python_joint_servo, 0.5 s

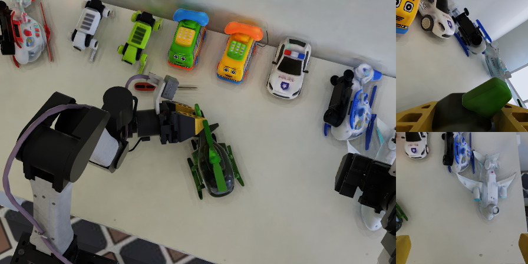R joints -14 76 98 -84 -6 -10, 272 -274 325, 48 0 -88, -2 -100 -2, 94. L joints -6 122 34 74 58 -40, 367 51 69, 42 -90 -14, -51 -36 78, 44. Camera 42 -46 1061, 28 9 -95, 29 -96 0
right.servo_j([-0.237, 1.330, 1.713, -1.464, -0.112, -0.174])
right.gripper.move(0.094)
left.servo_j([-0.098, 2.137, 0.589, 1.285, 1.017, -0.691])
left.gripper.move(0.044)

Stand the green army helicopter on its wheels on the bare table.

left.servo_j([-0.099, 2.132, 0.590, 1.265, 1.051, -0.673])
left.gripper.move(0.000)
